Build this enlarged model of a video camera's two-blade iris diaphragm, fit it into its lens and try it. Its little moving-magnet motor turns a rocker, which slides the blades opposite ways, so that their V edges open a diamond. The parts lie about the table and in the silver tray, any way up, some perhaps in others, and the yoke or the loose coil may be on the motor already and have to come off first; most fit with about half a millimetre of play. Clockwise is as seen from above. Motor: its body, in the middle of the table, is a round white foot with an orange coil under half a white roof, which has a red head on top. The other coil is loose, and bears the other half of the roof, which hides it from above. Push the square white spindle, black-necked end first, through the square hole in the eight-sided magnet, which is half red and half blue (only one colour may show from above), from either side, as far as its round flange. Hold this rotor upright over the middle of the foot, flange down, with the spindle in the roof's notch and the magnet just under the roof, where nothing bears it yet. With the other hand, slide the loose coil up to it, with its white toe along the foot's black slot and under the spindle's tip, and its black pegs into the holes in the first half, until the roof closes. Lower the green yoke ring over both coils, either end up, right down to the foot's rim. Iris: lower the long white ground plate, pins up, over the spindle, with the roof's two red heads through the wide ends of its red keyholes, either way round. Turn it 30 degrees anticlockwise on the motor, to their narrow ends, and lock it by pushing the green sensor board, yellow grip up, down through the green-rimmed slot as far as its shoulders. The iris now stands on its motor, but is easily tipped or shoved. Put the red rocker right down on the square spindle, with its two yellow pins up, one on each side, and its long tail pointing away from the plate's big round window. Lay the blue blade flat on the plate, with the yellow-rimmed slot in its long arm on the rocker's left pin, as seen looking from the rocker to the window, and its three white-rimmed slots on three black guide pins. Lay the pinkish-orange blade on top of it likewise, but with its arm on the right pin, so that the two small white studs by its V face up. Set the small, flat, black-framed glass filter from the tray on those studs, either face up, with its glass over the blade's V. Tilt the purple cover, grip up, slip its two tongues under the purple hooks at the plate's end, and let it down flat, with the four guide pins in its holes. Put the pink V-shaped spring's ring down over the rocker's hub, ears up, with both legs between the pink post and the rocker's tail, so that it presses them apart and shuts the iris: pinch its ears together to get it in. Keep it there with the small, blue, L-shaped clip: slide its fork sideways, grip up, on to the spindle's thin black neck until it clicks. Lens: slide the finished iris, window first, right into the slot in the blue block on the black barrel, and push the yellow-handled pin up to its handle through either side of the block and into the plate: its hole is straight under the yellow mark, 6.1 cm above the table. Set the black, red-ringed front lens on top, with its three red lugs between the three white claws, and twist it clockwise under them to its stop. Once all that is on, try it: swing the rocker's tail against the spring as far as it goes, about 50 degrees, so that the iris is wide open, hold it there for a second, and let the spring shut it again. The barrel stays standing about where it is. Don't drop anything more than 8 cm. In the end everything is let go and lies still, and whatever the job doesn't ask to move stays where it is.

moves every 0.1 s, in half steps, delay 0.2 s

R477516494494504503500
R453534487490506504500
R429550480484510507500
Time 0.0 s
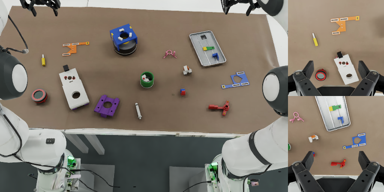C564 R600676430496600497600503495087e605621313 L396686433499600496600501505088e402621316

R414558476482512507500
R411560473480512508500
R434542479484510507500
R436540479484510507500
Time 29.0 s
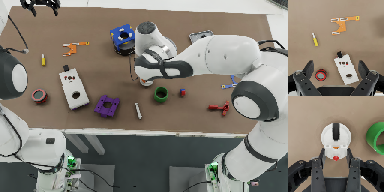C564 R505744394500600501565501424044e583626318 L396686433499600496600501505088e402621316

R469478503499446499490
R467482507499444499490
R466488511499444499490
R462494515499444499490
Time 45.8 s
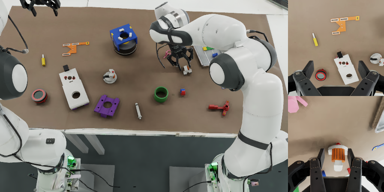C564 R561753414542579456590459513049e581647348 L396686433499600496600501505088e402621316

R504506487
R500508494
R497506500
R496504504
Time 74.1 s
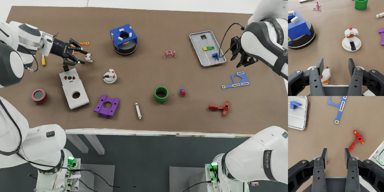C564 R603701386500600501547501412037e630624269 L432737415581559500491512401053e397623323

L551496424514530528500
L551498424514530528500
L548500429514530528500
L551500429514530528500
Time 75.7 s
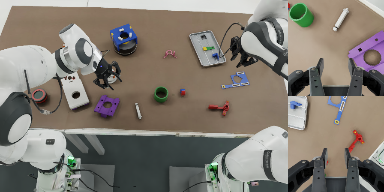C564 R603701386500600501547501412037e630624269 L473740377547586478431520430053e412619295

L555502448508530523500
L554500455507528521500
L560502455507530521500
L562506455504530521500
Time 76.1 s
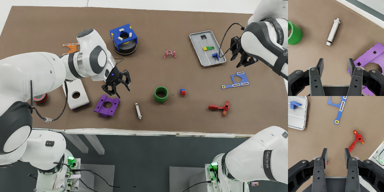C564 R603701386500600501547501412037e630624269 L482742367536590474419515443053e414619293

L561510459503530520500
L558516465503526517500
L551518475500522514500
L542518483499518513500
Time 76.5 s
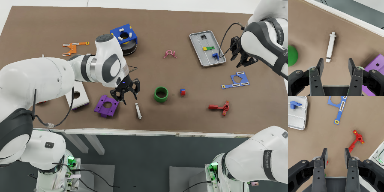C564 R603701386500600501547501412037e630624269 L490743358524593472410510458053e415619293

L535516490500514511500
L528510497500510508500
L523510500500508508500
L517510503503506508500
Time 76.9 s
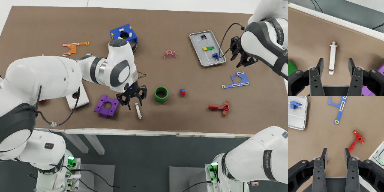C564 R603701386500600501547501412037e630624269 L495746353517594469406506467053e417619297

L517512503503506508500
L517512503503506508500
L518514501501506510500
L518512501503506508500
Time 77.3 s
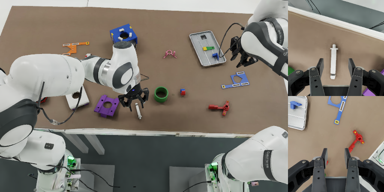C564 R603701386500600501547501412037e630624269 L496748351514594468404505471053e418620300

L517508506501504507500
L514504509503502506500
L511500511
L510498513503498506500
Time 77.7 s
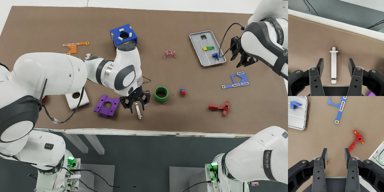C564 R603701386500600501547501412037e630624269 L497750350512594467403503475053e418620303

L510496513503498506500
L510496513503498506500
L510496510
L508498506
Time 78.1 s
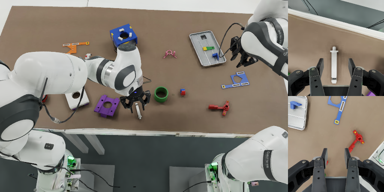C564 R603701386500600501547501412037e630624269 L498750350511594468403503474053e418620304

L504500501
hold
hold
hold
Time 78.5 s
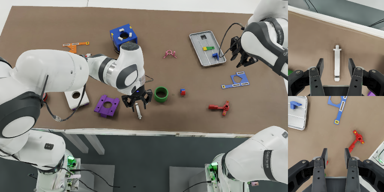C564 R603701386500600501547501412037e630624269 L499749351510594469403502474053e419620305

hold
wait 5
L497510494500502500483
L497518492500502500483
L499522490500502500484
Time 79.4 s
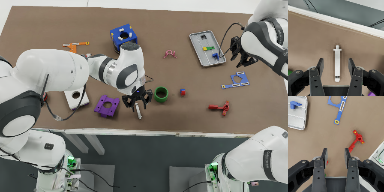C564 R603701386500600501547501412037e630624269 L499750351510594468403501474053e419621306

L500528489
L501530490
L503532492
L503528494
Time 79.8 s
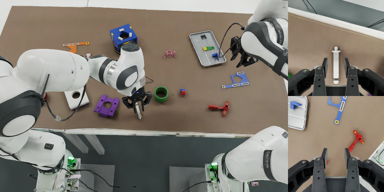C564 R603701386500600501547501412037e630624269 L499751350509594468403501475036e419621306

L503528494
L504528496
L504528496
L504522496
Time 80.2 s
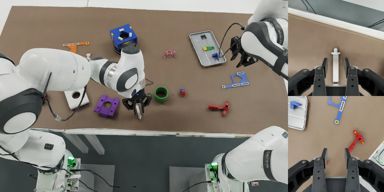C564 R603701386500600501547501412037e630624269 L499753349509594467403501475036e419621308

L503518497
L501514499
L501512499
L501512499
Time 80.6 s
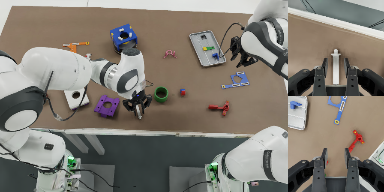C564 R603701386500600501547501412037e630624269 L499755349509594467403501475036e419621309

L501512499
L501508499
L500504500
hold
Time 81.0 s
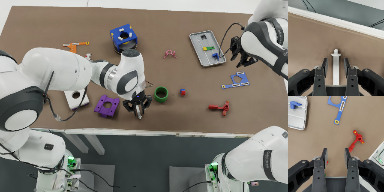C564 R603701386500600501547501412037e630624269 L499756349509594468403501475036e420621310

hold
L500498503500500500464
L500498503500500500464
L500498503500500500464
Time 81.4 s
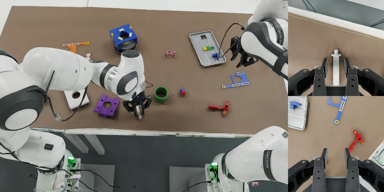C564 R603701386500600501547501412037e630624269 L499757348510594468403501475036e420621310

L500498503500498500479
L501498501500498500489
L501498501500500500489
L500498500500500500489
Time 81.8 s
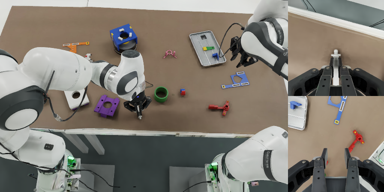C564 R603701386500600501547501412037e630624269 L499757348510594468403501474011e420621310

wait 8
L500482500500498500490
L500466500500496500490
L499456504497480503490
L496452504494464503490
L493454510492452503490
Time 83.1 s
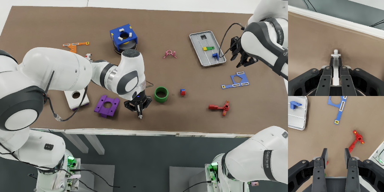C564 R603701386500600501547501412037e630624269 L500756349510594469404501473011e419621309

L490458513489448503490
L486464517487446504490
L486468520486446503490
L486470520484446501490
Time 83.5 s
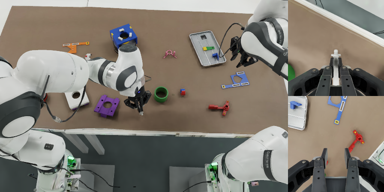C564 R603701386500600501547501412037e630624269 L500750351514594469412498453011e418620305

L489472520484446501490
L487474521483446503490
L490474521483446503490
L491474523482446501490
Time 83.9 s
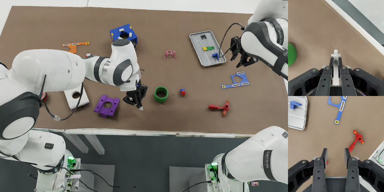C564 R603701386500600501547501412037e630624269 L499748356520593468428492432011e418620304

L493472524480446500490
L493472524480446500490
L493472524479446501490
L494472525477446500490
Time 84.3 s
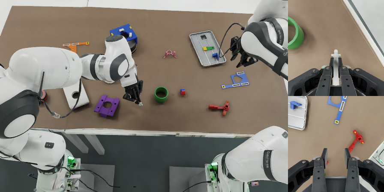C564 R603701386500600501547501412037e630624269 L497746360526591467449485416011e417620304

L496472524477446500490
L497472525477448500490
L497472525476448501490
L497472525475448500490
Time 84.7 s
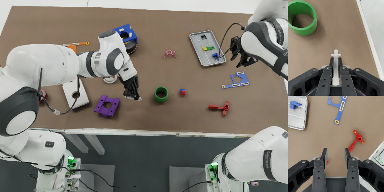C564 R603701386500600501547501412037e630624269 L496744365533589467473475407011e416620305

L499474527473448499490
L497474528473450499490
L499476530472450497490
L500478528470450499490
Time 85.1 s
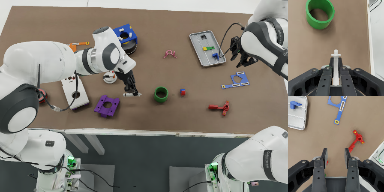C564 R603701386500600501547501412037e630624269 L495742369538586467499465406011e415620306

L501478530469450497490
L504480530469452497490
L506482531467452496490
L506484534466452497490
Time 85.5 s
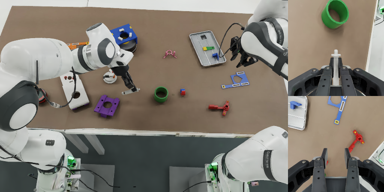C564 R603701386500600501547501412037e630624269 L493739373544584468523455414011e415620307

L506484534465452496490
L507484535465452496490
L507482535465454496490
L507482535463454497490
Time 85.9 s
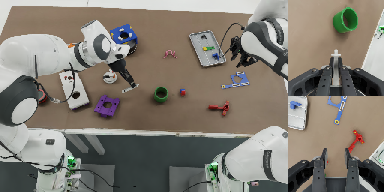C564 R603701386500600501547501412037e630624269 L492738378550581468544445429011e414620309

L507482535462454496490
L506482537462454496490
L506484537462456496490
L506484537462456496490
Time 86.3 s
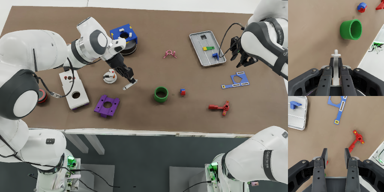C564 R603701386500600501547501412037e630624269 L491736383555577468560437450011e413621312

L506482537460456494490
L506482537460456494490
L504482538460456494490
L504484538460458494490
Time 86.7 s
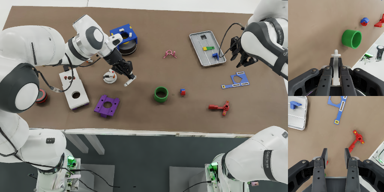C564 R603701386500600501547501412037e630624269 L490735387560573468569432476011e412622316

L504484538458458494490
L504484541458460494490
L504484541458460494490
L506484542456460493490
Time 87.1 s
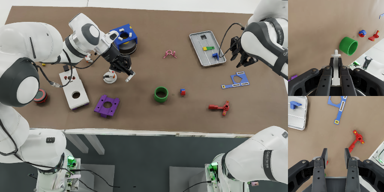C564 R603701386500600501547501412037e630624269 L489734392565569468573432504011e410622319

L504484541456460493490
L504484541456460493490
L503484542456462493490
L503484542455462494490
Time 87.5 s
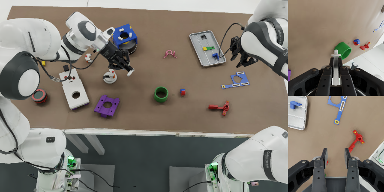C564 R603701386500600501547501412037e630624269 L488733397570564469571437532011e409624324

L503486542455464494490
L503486542453464493490
L503488542453464493490
L501490544453464493490
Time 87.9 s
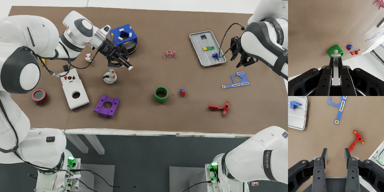C564 R603701386500600501547501412037e630624269 L487732402575559469564448556011e408625328

L503490545453464493490
L501494544452466491490
L501496544452466491490
L503496534465476490490
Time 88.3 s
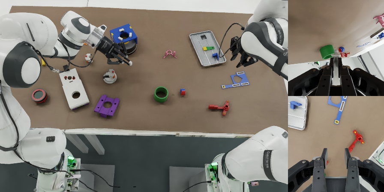C564 R603701386500600501547501412037e630624269 L487732406579554470553464576011e406627332

L503500531468478490490
L506500528469480491490
L504502527469478491490
L504504524469480491490
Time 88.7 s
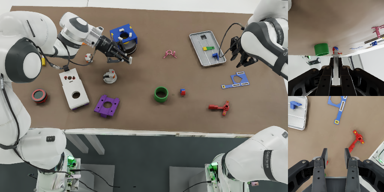C564 R603701386500600501547501412037e630624269 L486733410582549471544479588011e405630336

L506506520469480491490
L504506518468480490490
L506504517473482490490
L504498516482486490490
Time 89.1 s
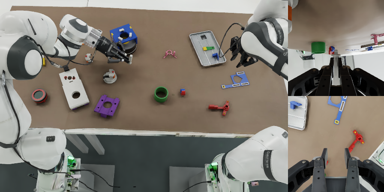C564 R603701386500600501547501412037e630624269 L486736412584546471536492593011e404631339

L506494514490490490490
L506488514493494490490
L504488513496494490490
L504488513496494490490
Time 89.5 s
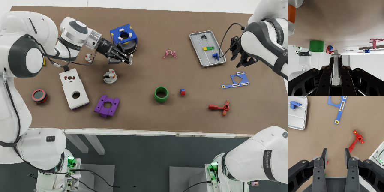C564 R603701386500600501547501412037e630624269 L486737412585543472532500595011e404633341

L504490513496494490490
L501492510497496492490
L500496508497498494490
L500498506
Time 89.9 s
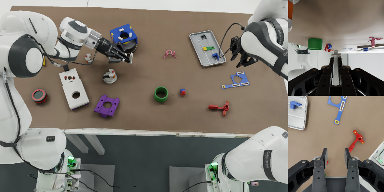C564 R603701386500600501547501412037e630624269 L486736413587541473530500595011e403633341

hold
hold
hold
hold
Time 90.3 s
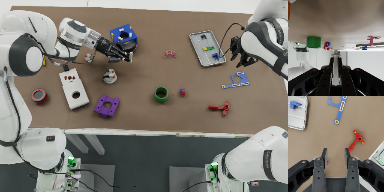C564 R603701386500600501547501412037e630624269 L486736414588539473529501596011e403634343

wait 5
R479516496500504492518
R456532493501508484518
R434548490503512475518
R425556490503512469500
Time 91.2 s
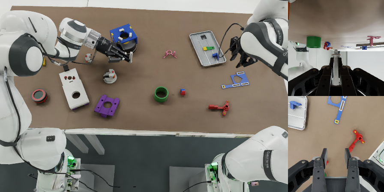C564 R601701386500600501545500411044e630624270 L486736414588539473529501596011e403634343

R424560491503514466500
R449546500501510476500
R452546503501510476500
R449546503503512475500
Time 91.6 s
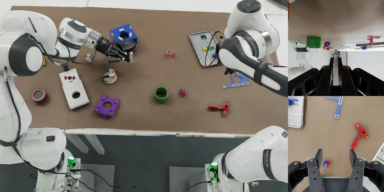C564 R590708383513599502539497408056e626622272 L486736414588539473529501596011e403634343

R438552500504514470500
R449544500503510475500
R443548500503510475500
R442550501503510475500
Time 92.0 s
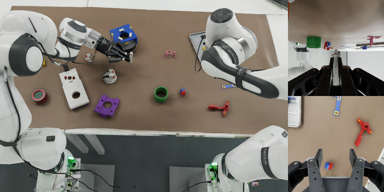C564 R581715382524597504532495406056e620620277 L486736414588539473529501596011e403634343

R434552501503512472500
R445540507503510477500
R441544508503510475500
R439546510504512473500
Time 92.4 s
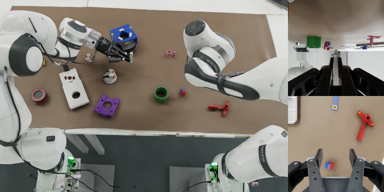C564 R572722380535594505526495404056e612618283 L487736414588539473530501596011e403634343

R429552505504514470500
R442542504501510473500
R442548504500510472500
R442552504501512470500
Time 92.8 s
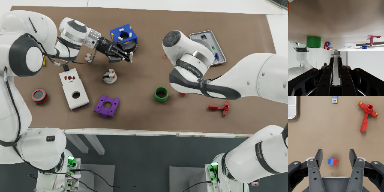C564 R563728379544589507520498402056e604617292 L487735414588539473530500596011e403634342

R438556503503514469500
R448546504501510473500
R456548504501510476500
R466546506501508479500
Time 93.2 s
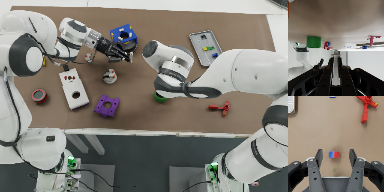C564 R554735378555583508515499401056e594619301 L487735414588539473530501596011e403634342

R475542506500508480500
R477538503500508480500
R482528504499506484500
R490524504499506484500
